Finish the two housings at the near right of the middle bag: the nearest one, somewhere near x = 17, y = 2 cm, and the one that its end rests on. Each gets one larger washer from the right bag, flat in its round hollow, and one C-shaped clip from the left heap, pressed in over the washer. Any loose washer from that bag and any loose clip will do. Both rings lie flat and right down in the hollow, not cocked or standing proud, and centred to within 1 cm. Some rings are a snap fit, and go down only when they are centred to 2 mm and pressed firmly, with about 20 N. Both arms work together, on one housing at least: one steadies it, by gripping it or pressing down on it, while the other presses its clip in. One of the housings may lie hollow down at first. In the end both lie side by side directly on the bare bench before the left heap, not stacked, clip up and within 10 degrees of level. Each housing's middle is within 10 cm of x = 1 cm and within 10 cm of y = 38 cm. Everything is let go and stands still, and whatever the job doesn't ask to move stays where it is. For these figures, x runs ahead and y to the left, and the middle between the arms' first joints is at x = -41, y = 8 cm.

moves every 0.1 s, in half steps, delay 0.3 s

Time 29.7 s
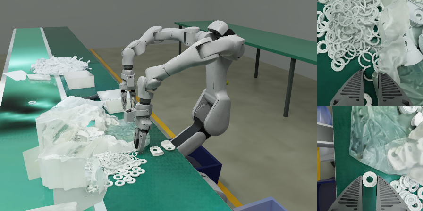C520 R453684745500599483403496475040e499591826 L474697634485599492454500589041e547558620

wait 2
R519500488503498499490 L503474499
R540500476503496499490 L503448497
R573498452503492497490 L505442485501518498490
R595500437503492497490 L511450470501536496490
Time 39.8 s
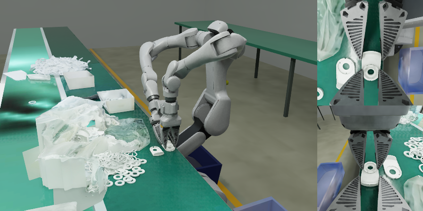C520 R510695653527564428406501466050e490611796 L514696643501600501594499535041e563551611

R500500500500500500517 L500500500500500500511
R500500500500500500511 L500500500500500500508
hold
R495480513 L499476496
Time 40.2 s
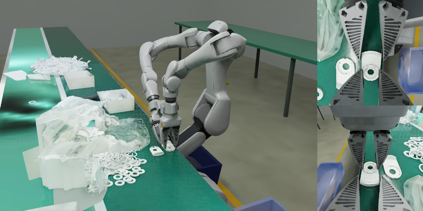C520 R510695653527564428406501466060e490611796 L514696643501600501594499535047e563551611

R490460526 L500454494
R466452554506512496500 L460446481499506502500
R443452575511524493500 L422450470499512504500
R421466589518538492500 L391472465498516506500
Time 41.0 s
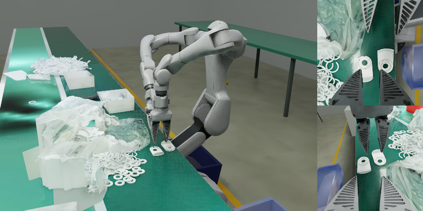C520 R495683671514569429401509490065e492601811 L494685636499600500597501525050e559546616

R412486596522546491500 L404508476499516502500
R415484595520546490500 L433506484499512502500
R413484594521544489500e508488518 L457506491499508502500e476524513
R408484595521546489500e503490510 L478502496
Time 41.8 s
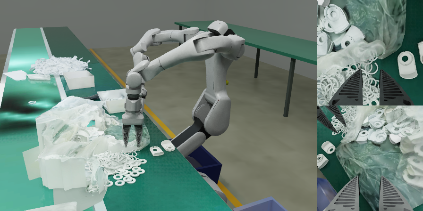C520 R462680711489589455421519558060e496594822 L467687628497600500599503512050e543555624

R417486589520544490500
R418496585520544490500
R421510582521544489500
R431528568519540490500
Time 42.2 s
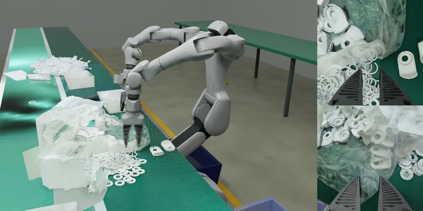C520 R445678731485595474447514583053e494590820 L467687628497600500599503512050e543555624

R439542557518536492500
R460538539513526494500
R477528522508518495500e486484474 Le495494509
R494516511503508497500e492480487 Le495494509
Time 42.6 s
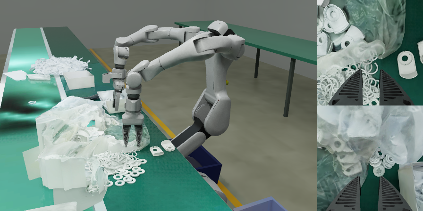C520 R432682745487599490471505596053e490588814 L467687628497600500599503511050e543554624

R486488493
R496494494
hold
hold
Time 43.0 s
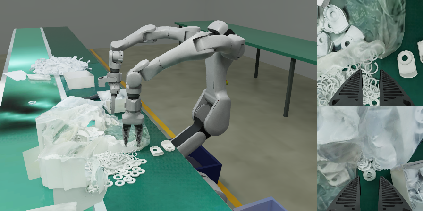C520 R428687750489599497482501598053e488587810 L467687628497600500599503511050e543554625

hold
hold
hold
hold
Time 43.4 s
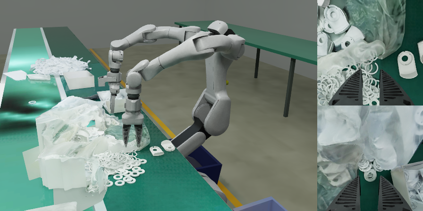C520 R428687750489599497482501598053e488587810 L467687628497600500599503511050e543554625

R502518501500494500500 L500518500
R501536503500486500500 L502538501
R507544505501490496500 L506544502
R508540503e495496490 L506540500
R506530500e496488494 L504530499
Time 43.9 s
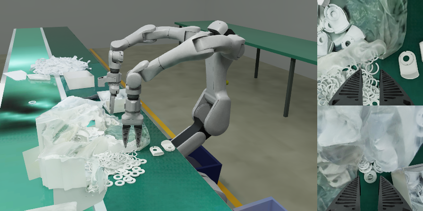C520 R426690750488599496477501597053e488587809 L466690628496600500599504511050e542555625

R491508495 L503524499
R495506496 L501516498
R500510500 L501512498
R504512501 L501510498
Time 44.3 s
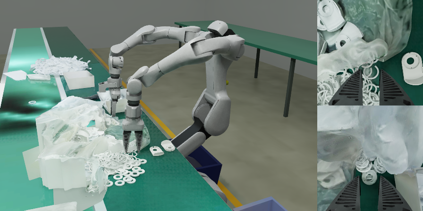C520 R428696750490599496476501597053e487587807 L467696628497600500599503512050e541559625

R503512503e498486499 L501508498
R503508503e498484499 L501506498
R500500500 L500500500
R500500500
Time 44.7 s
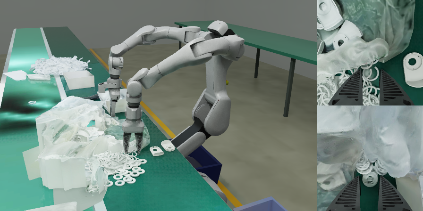C520 R428698750490599497476501597053e487587807 L467697629497600500599503512050e540560626

R506498500
R504494499
R503494499
R503496497
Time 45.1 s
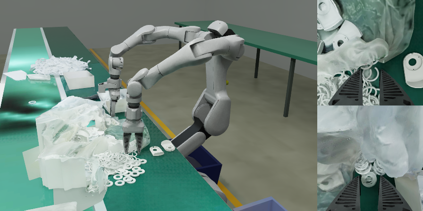C520 R427697751489599497476501597053e487587807 L467698629497600501599503512050e540560626

R503496497
R503498499
R503498497
hold
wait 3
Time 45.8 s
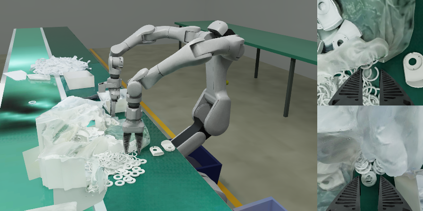C520 R427697751490599496476501597053e487587807 L467698628497600500599503511050e540560625

R502498501 L500502500502498501500
R501498498 L499502497
L501504498
R498500499
R498502499e498482499
R500504500e498480499
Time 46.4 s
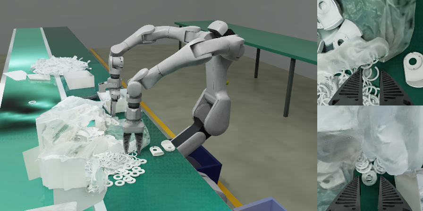C520 R428696751490599496476501597053e487586807 L467698628497600500599503512050e540560625

R491498495
R495502496
R497506501
R499508504
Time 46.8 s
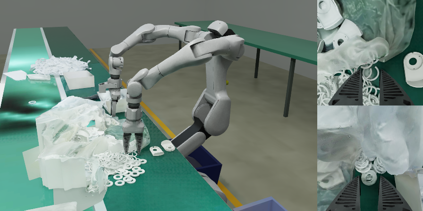C520 R428697750490599496476501597053e487585807 L467698628496600500599503512050e540560625

R501508504
R501508504e500490500
R501506504e500490500
R495498496
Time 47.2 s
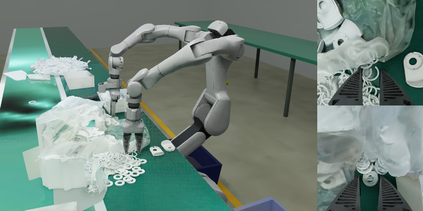C520 R428697750490599496476502597053e487584807 L467698628496600500599503512050e540560625

hold
hold
hold
hold
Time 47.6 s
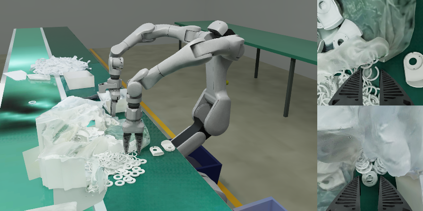C520 R428698750490599496476501597053e486584806 L467698628496600500599503512050e540560625

hold
R500498500 L500502500501500498482
R500496500 L500502500501500498482
R500498500499500502481 L504502501501500498490
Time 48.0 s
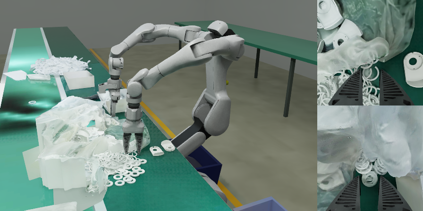C520 R428698750490599496476501597053e486584806 L467698628496600500599503512050e540560625

R501500503500498500481 L503502503500500500490
R501500504500498500489 L503502503500500500491
R501500504502500501489
R501500503500500500489
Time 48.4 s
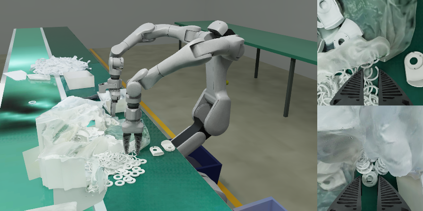C520 R428698750489599496476502597046e487583807 L467698628496600500599504512042e540560626

L514492507
L528484512
R512490509 L530454494501494498490
R525480513 L527428478501486498490
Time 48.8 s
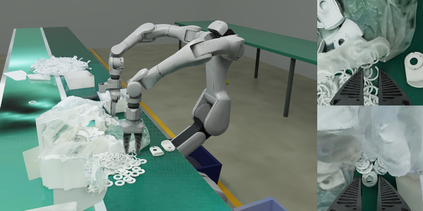C520 R428698750489599496476502597046e487583808 L468697629497600500599503512042e541559625

R528456506500494500490e511464527 L542444443501470498490
R524434498500486500490e510454520 L561470414501456498490
R524444487497468501490 L570482400501450496490e570502449
R530472487497454501490 L568482401501450498490e571508451
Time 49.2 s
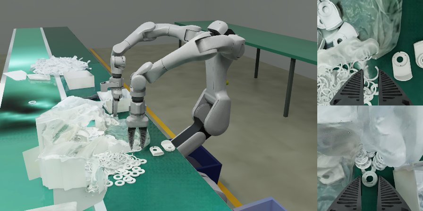C520 R432694753490599497474500597046e488581811 L475688625498600501598502522042e549554620

R539486486498450499490 L564490410501454498490
R543490486499450497490 L558490421501460496490
R546492485501450498490 L541490447501472498490
R548494485501448498490 L526492463501480498490
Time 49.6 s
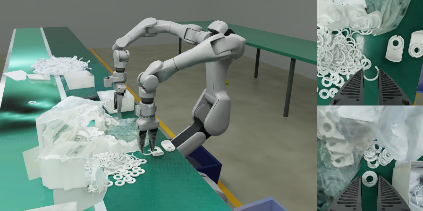C520 R437687751490599493448501585046e489576813 L489685606500600501585500553042e560553612

R550496486499448497490 L512496483501490498490
R550498490499450497490 L505500491
R546498491501456498490
R542496490501462498490e504482506
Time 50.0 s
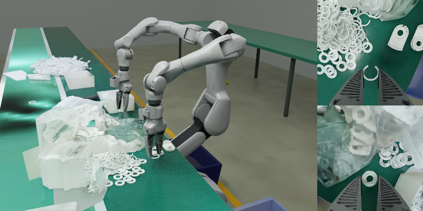C520 R445685748493599490420500560046e490576814 L495684598501600501576499565042e565553610

R531496490499472497490e503476503
R514490486497480501490
R504492489497490501490
R503496492
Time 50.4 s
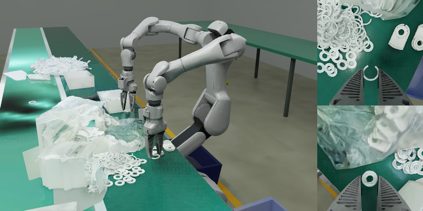C520 R453685747498599490407502536046e491575816 L495684597501600501576498565042e565553610

hold
hold
hold
R516500486500490500490
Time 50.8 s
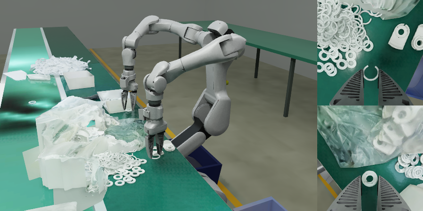C520 R454684746498599489405501532046e491573816 L495684597501600501576498565042e565553610

R533500478500482500490
R564500457500466500490
R582500444500454500490
R589500424500452500490
R584500409500454500490e473474435
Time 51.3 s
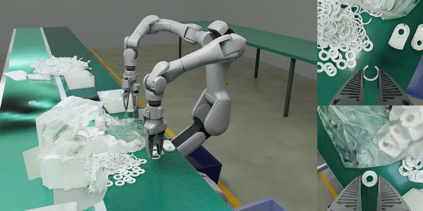C520 R460684742499599489402501519046e490572814 L495684597501600501576498565042e565553610

R571500392498466499490e467482409
R560500386500478500490
R554504379500484500490
R553508383503484499490
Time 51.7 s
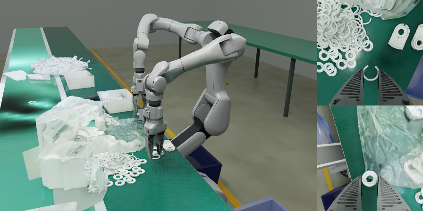C520 R476684724502599489401501490046e486569802 L495684597501600501576498565042e565553610

R549506382503484499490
R550504380502484501490
R546504378501486498490
R540504378501486498490
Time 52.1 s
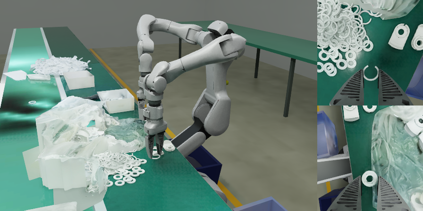C520 R484684699503599489402501480046e483569779 L495684597501600501576498565042e565553610

R524502375502488501490
R519500371502490501490
R515506369500490500490
R517516370501490498490
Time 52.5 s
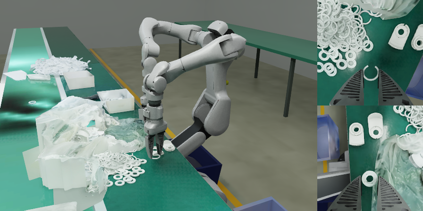C520 R490684674504599489404501471046e487572755 L495684597501600501576498565042e565553610

R522536391
R528552404
R528548436
R531536456
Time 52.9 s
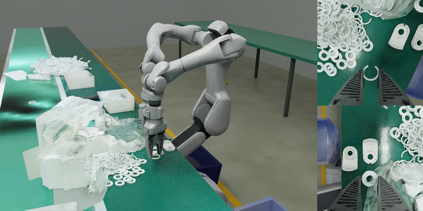C520 R490686650504599490406501467046e500579733 L495684597501600501576498565042e565553610

R527530491502504494490
R523524506502504494490
R515510505e495496502
R506504502e493488502
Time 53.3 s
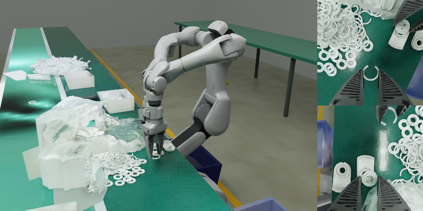C520 R492692640503599489406499465046e511592724 L495684597501600501576498565042e565553610

R498496495
R503498497
R508502501
hold
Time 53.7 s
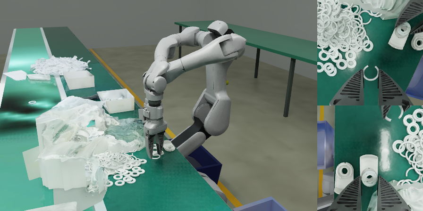C520 R493693640504599489406500466046e512594724 L495684597501600501576498565042e565553610

hold
hold
hold
hold
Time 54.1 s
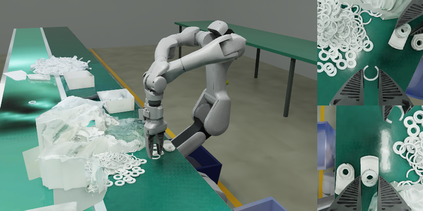C520 R494693640505599489406501466046e512594723 L495684597501600501576498565042e565553610

R501504498
R503508492
R508510495e521536495
R512514502e520534497
R515520505502500494490
